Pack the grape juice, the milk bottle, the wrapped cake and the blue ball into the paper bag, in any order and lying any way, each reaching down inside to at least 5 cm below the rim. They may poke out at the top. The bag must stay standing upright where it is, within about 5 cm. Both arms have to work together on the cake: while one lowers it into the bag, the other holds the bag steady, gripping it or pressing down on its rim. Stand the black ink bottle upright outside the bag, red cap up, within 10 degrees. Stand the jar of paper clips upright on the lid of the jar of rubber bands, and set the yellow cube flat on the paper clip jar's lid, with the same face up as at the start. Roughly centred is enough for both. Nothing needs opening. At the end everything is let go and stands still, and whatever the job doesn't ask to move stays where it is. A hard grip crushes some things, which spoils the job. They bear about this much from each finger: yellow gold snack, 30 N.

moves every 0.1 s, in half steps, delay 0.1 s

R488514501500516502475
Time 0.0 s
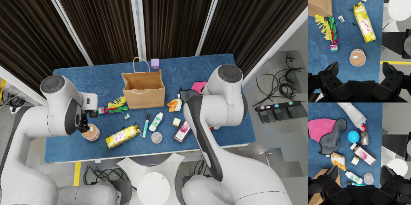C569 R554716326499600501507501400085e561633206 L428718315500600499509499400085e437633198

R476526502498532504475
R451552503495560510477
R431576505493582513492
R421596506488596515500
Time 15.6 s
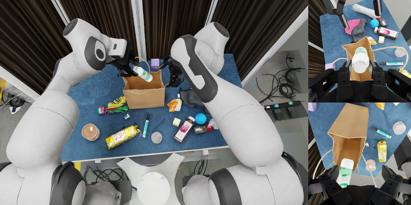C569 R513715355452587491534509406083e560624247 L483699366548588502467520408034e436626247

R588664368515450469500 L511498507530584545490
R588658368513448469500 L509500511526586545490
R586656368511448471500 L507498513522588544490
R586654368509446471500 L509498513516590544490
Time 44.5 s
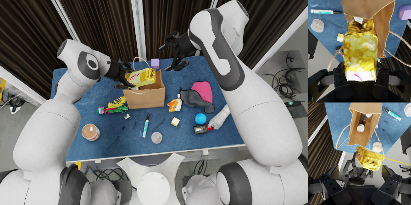C569 R507680368430571494520511403082e564625252 L480710363567574503502494600050e438625245

R492508521474524499500 L526474541485474488500
R496510520482516498500 L516472524495482493500
R498510518488510497500 L511472513498488496500
R500512518490508497500 L509472507502490496500
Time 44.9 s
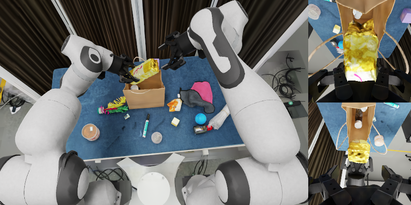C569 R506680368429570494512504401082e563625253 L482710367569572503495501600050e437626251

R500512518492506495500 L510472505502490496500
R500512518492506495500 L510474505502490496500
R500510518494504497500 L506478503502492498500
R499508514496504498500 L502482498
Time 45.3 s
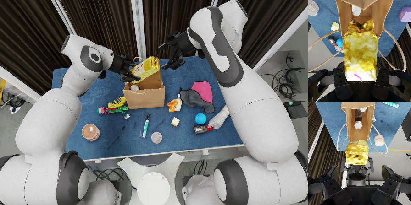C569 R506681369429570494510501400082e562625254 L483708369571571505492501600050e437626251

R499504508 L499488494
L497494494
R500496496 L497500492
R500496496 L499506492
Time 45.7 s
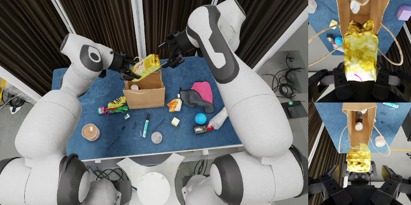C569 R506682371430571494509500400082e561625256 L483706369570571507491500600050e437626250

R501496494 L499510492
R501498494 L499508494
R501498494 L500504496
R501498494
